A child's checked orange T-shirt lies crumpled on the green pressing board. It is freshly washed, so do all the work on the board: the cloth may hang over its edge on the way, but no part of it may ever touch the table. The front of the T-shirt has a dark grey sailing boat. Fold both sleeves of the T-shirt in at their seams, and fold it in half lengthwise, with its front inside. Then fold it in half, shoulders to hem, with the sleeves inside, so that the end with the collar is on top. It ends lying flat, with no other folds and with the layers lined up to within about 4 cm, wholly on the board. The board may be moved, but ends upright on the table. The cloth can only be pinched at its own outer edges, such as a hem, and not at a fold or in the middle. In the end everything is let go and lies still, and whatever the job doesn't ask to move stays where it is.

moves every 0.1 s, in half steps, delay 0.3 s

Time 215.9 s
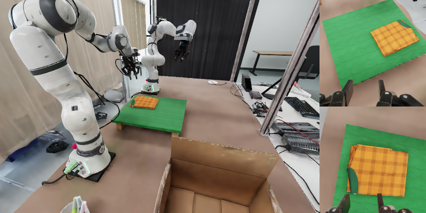C529 R454579503516598513599485492044e407487383 L543556548464582456422500563042e497502676

hold
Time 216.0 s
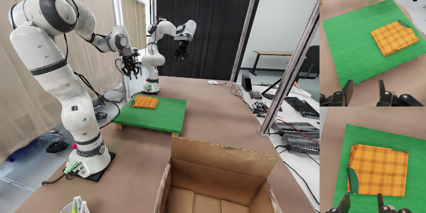C529 R454579503516598513599485492044e407487383 L543556548464582456422500563042e497502676

done
